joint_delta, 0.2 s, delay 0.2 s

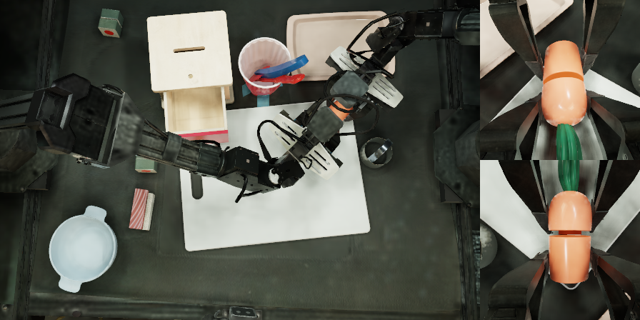R joints -38 5 46 43 46 -119, 85 -184 29, -38 32 -87, 65 76 -1, 38. L joints -9 48 -13 78 47 -110, 59 -159 25, 64 -57 -51, -68 -73 -2, 35. Camera -195 8 864, 20 0 -98, 3 -100 0

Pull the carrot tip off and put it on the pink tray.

R406471493442566478462 L499500502497502496465
